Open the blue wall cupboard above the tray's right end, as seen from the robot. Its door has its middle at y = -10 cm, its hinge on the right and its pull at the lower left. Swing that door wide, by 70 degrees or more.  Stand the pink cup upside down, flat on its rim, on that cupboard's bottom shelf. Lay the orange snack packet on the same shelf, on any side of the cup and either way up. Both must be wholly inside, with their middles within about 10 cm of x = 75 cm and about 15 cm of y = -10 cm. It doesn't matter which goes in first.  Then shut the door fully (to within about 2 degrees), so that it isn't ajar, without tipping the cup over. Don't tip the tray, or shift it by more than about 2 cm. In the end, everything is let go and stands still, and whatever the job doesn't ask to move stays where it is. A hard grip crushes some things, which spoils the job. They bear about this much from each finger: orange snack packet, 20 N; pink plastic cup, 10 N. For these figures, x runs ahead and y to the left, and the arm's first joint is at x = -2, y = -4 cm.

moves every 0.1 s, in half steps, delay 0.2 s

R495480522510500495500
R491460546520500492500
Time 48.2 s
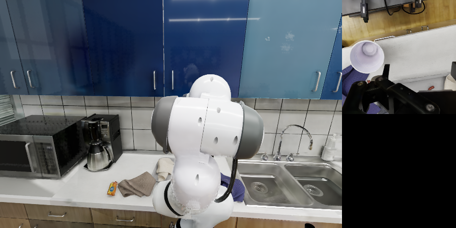C517 R532628444485599496404487523088e515533333

R483424579534502486500
R476396599544504481500
R467370609551504479500
R463356608553504479500
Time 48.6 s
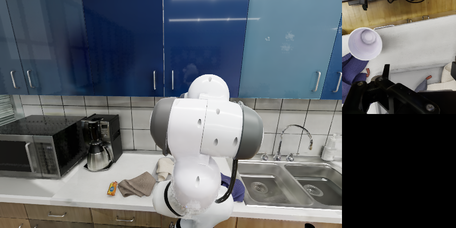C517 R531624451490599505403489521088e515534332

R462348597555504480500
R465344589554504482500
R464342579552502481500
R464338570552502481500
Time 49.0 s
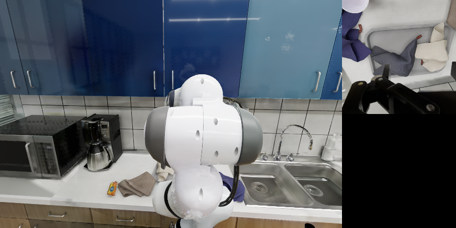C517 R526604467499595532402493519088e512536328

R459334560552502483500
R457332553551500485500
R455330542551500485500
R455328534551498487500
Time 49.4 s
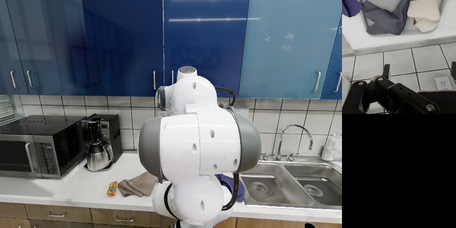C517 R521584478506584554402496517088e510538324

R453328522551498487500
R453328514551498487500
R453336502548498488500
R456344494545498490500
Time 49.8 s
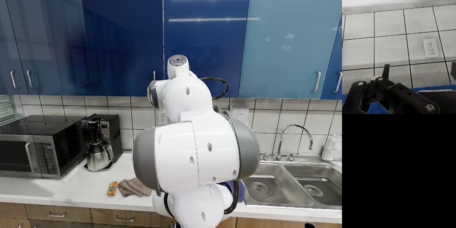C517 R512556484509563577401498513088e508541319

R463366490540498492500
R470384490534498492500
R480414491525500493500
R487434496518502495500
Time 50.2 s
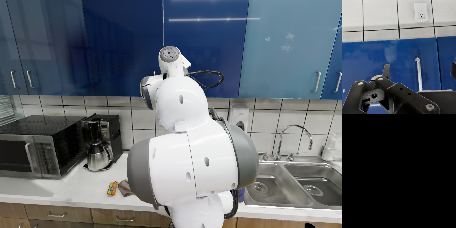C517 R504534484508544590400499509088e507544316

R494458498511504497500
R499474502507504498500
R503482503504504499500
R506486502
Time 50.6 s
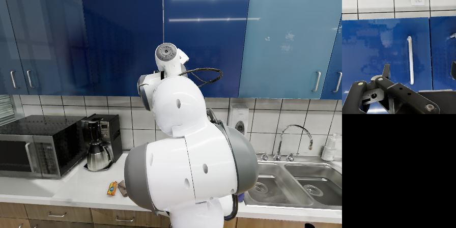C517 R501526483507536593400500507088e506545315

R506488502
R506488502
R504490501
R501492503
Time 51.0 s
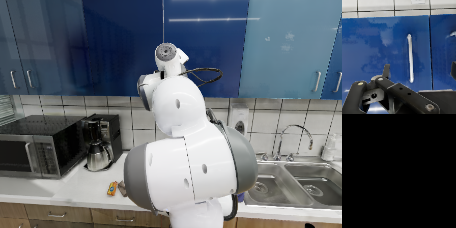C517 R501525483507535593400500507088e506545315

R499496502
hold
hold
hold
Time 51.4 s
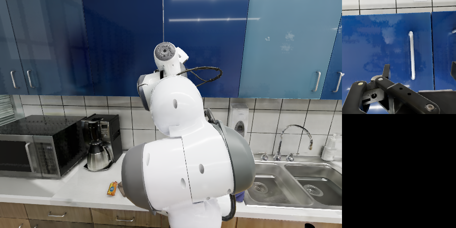C517 R502524483509534594400500509088e505545315

hold
R503504524496500499460
R504506547494500500460
R505510575489500501460
R506510597487500500460
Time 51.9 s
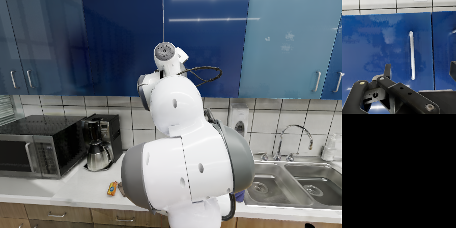C517 R502524483509534594400500509080e505544316

R506508599487500500470
R505506594489498501479
R501502574492498499488
R499500554494498500500
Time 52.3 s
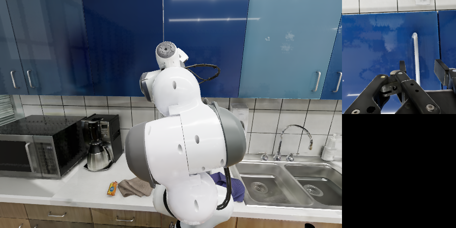C517 R503527494509539591401500510043e505538325

R498496531496498499464
R497494516498498499464
R497496503499498497467
R496498499499498497476
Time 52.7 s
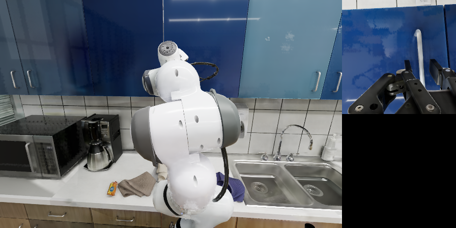C517 R504527503509542590400500510033e505534334

R498500468499496497485
R503500438499492497492
R510500392499488497492
R518500348499482497492
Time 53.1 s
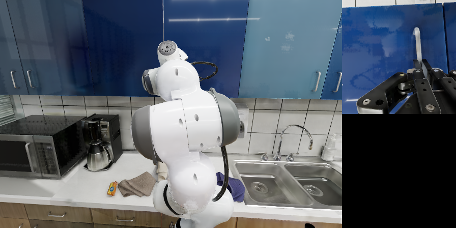C517 R503527503508542590400500509008e506534333

R532500313500478500492
R544500293500476500492
R560500288501474503492
R574500291504474501492
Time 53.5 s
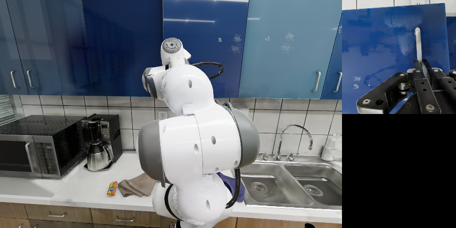C517 R504527488503543590400501503008e511540321

R590500302506472502492
R600500314508472502492
R613500327508472502492
R622500340508474502492
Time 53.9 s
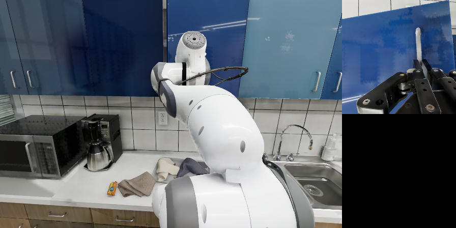C517 R513527460494545589400501492008e523558301

R632500354508474502492
R636500367506474502492
R643500383504472499492
R646500394503472499492
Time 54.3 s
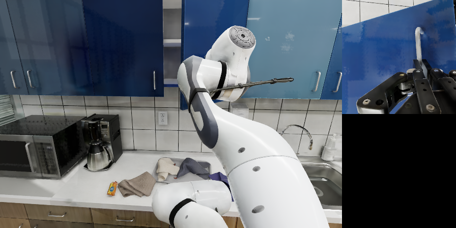C517 R530527436484544589402500482008e531578291

R652500408503470499492e545524504
R654500422501470498492e548500514
R654500434501470498492
R652500446499470497492
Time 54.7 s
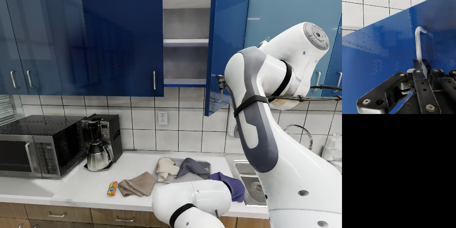C517 R550527421476542587404499474008e536588288

R634500464497470497492e567454539
R618500473497470497492e566448543
R587500484497476495492
R562502491497480495492
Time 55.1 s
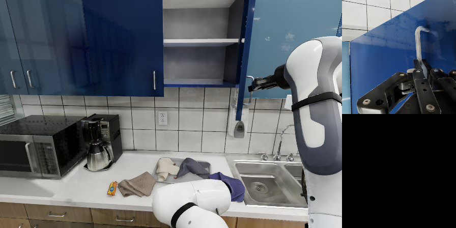C517 R576527410466540585407499464007e543587291

R530502497497484495492
R510502501497486497492
R499502502497488497492
R495502503499490497492
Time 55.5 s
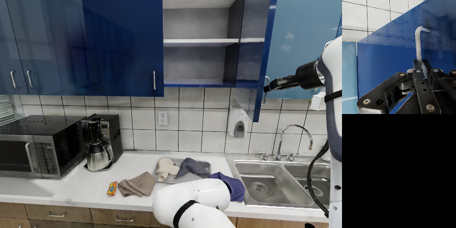C517 R586527408462541583409499459007e549583294

R495502503499490497492
R493502502501490498492
R493502502501490498492
R493500502501490498492
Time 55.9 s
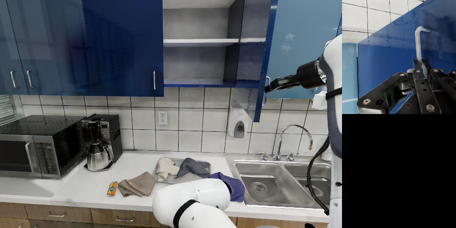C517 R587527408462542583409500459007e549582295

R491500503500492500492
R491500503502494501492
R492500504
R493500502
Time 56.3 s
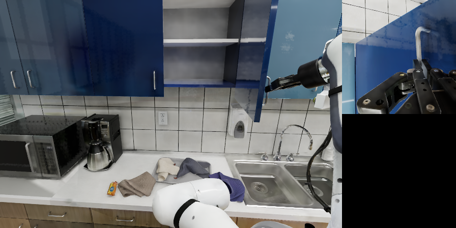C517 R587527408460543581410501456007e550581296

R495500503
R495500503500500500518
R495500503500500500518
R497500503500500500518
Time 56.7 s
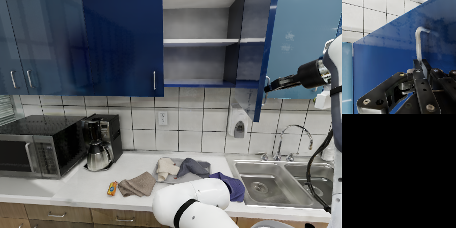C517 R586527408459542581411501455007e550581296

R501502503500502500509
R517500474e485492495
R531498445e483492494
R518504407492512498500
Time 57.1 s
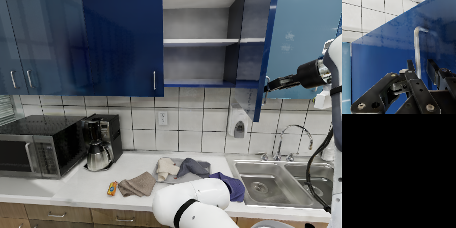C517 R586527408458542580411500454026e549581296

R502508379485522493500
R455520380474536489540
R414528394468546488540
R376540447464552488540
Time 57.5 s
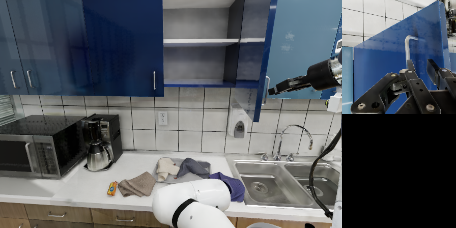C517 R587527399460544580411500455026e546581294

R353556494463554492540e296502476
R347572538462554494540e301504492
R347582562462554494533
R380594583459550489524
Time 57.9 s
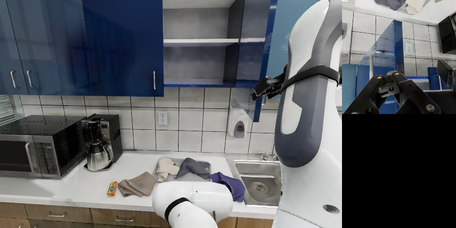C517 R571529386478558578404501472055e524580289

R408606596454544485515
R454614603451536482506
R489616606447530481500
R519618603442522477500
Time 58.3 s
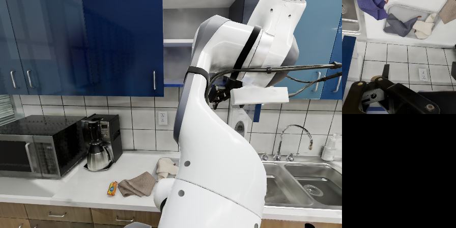C517 R548541396498576565400504492088e499578291

R535616598439518474500
R542612591438512471500
R544608586439508468500
R542606579440502466500
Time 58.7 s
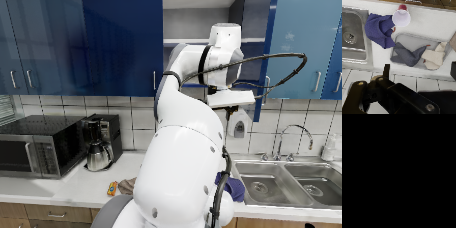C517 R544562413511592537401514496087e494566299

R539604574440498464500
R535602566442494460500
R532600563443490456500
R528596557446484453500
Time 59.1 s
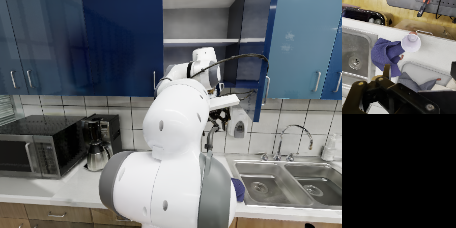C517 R547577423522597510403523489087e496551310

R524594556449482450500
R521592553454478447500
R517590552459474447500
R512586548463470446500
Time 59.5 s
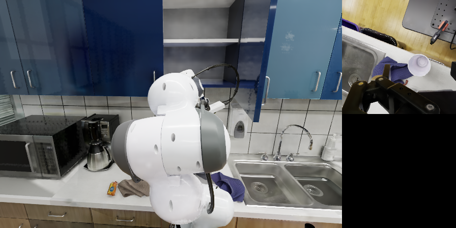C517 R548595432542589481412535468087e498538327

R508584547467466445500
R503584543471462446500
R498584539475458448500
R494586532477454448500
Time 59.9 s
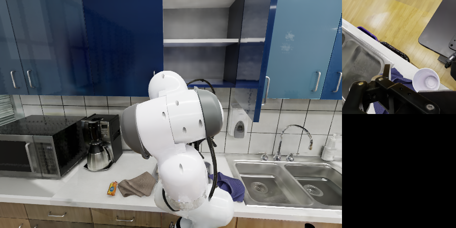C517 R548610438565571471428543445087e499532342

R489588526478450451500
R486592518479448455500
R483594513479446460500
R481598506480442464500
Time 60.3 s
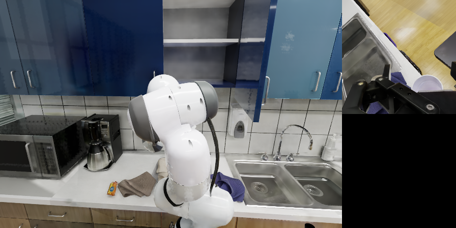C517 R546624441584549478453545424087e500529354

R479602501479440468500
R478604497477440474500
R476608496476438477500
R477610499474438483500
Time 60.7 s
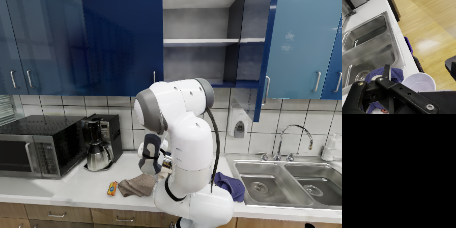C517 R543639440595532495483536408087e502528367

R477614501473438487500
R478612503471440491500
R480610504473444493500
R481598506476450496500
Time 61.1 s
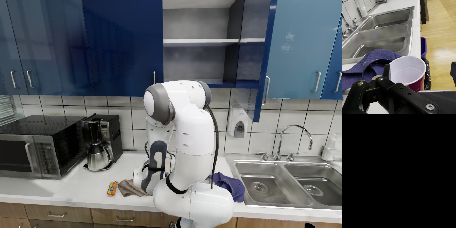C517 R540655438595525519514518403087e505530384

R483586507480458498500
R487566508488468498500
R488548511494474500500
R490528511502482501500
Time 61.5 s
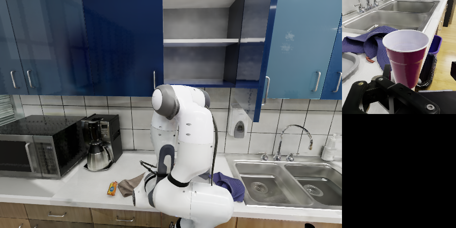C517 R538668437590527534535502406087e508535400

R491512514508488502500
R493502516510490503500
R494496519511492504500
R493494521511492504500
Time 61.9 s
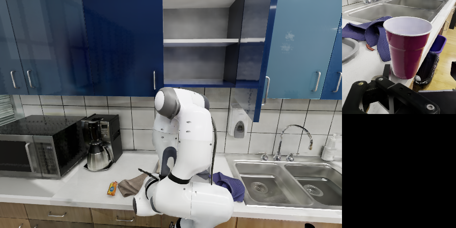C517 R537675436587528539542495410087e510540409

R496494520511494504500
R497494516510494503500
R499494510506496502500
R501494504
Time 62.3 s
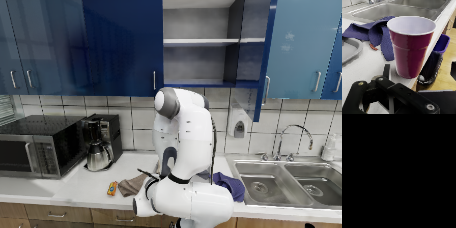C517 R536675437586528542544498410087e510540409

R501494503
R503496499
R503498499
hold
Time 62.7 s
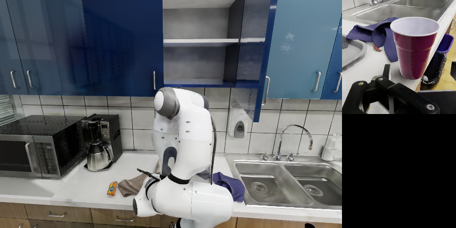C517 R536674438586528544545500411087e509540409

hold
hold
hold
R498504499
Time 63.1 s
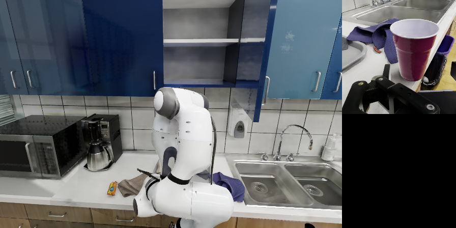C517 R536674438586527544546500411087e509540408

hold
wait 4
R518514508
R537530516
R558546523
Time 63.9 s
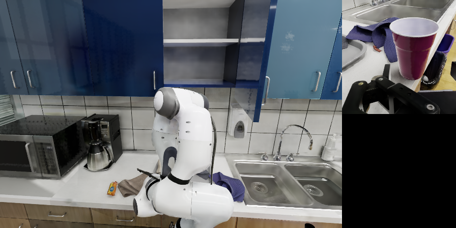C517 R536674438585528544546500411087e509540408

R570564523
R572566524
R570562525500506500500
R563554525500506500500
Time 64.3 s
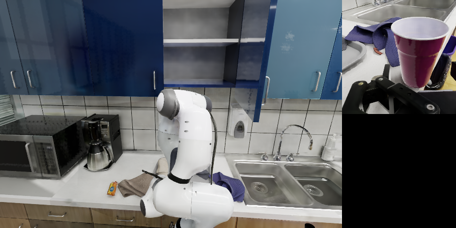C517 R544678443584528546548500412087e513542412

R559546526501506498500
R548536522
R541530517
R524522510
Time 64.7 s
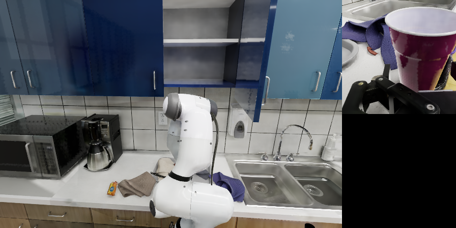C517 R553684447585529545547500412087e518547419

R515516505
R508514501
R504512499
R504510499
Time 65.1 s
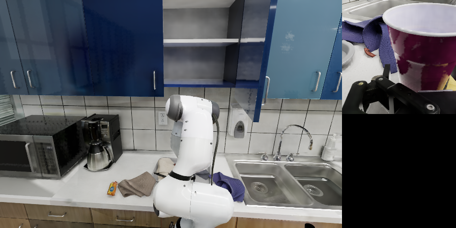C517 R557686448585528544546500411087e521549421

R504510499
R504510499
R503508499
R501506498
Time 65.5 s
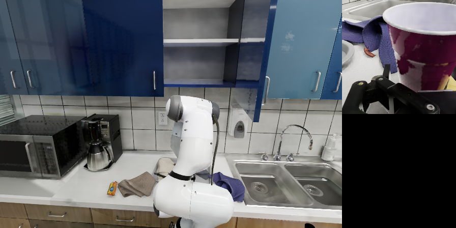C517 R557686448585528544546500411087e521550422

hold
hold
R497496501
R497496501
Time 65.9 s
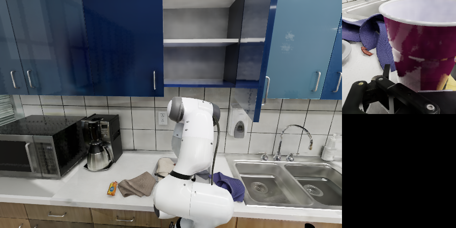C517 R558688448586528543545500411087e522552423

R500496500
R500496500
R500496500
R500496500
R500496500
R500496500
R500496500
R500496500
R500496500
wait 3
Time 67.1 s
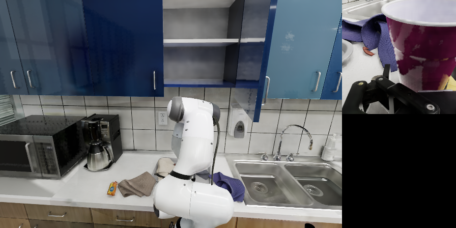C517 R557688449586527544545500411087e522552423

hold
R501500496
R501500496500500500481
R501500498500500500481
R501500498500500500484
R500500500500500500493
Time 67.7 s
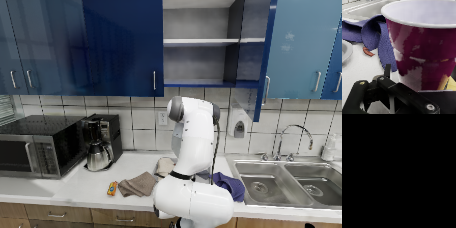C517 R558687448586527544545500411080e522552423

hold
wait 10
R501476504
R500450506
R501418511
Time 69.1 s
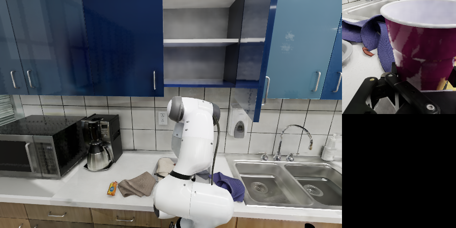C517 R558687448586527544545500411068e522551422

R501392511
R501386509
R504390506
R506412500
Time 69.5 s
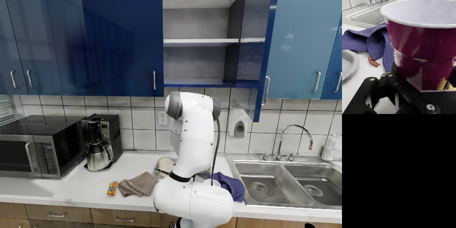C517 R557681450586527544545502411068e520545416

R508432496
R506458494
R504478493
R504492493494502498500
